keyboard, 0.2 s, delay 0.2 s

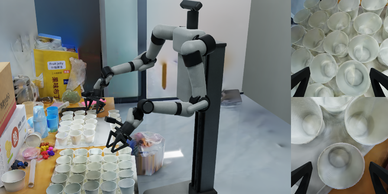R -326 766 1858, -25 91 -33, -79 0 61, 84. L -154 709 1286, -64 64 -42, -35 24 90, 87. Base. Camera 832, 0 34 94, 100 0 0

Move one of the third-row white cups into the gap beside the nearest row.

R> a2 r1 x20
